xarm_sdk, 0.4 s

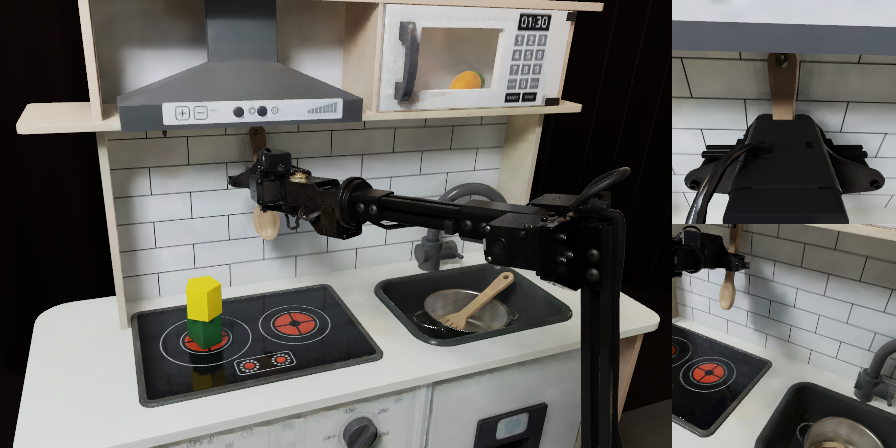R 475 126 177, 99 -5 -16, -5 -100 3, 17. Camera -199 332 394, 84 -39 -37, -41 -91 4
arm.set_servo_cartesian([475.0, 125.7, 177.3, 170.6, -80.9, 6.4])
arm.set_gripper_position(284)

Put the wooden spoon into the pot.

arm.set_servo_cartesian([444.8, 128.7, 187.5, 178.4, -70.0, -0.8])
arm.set_gripper_position(0)
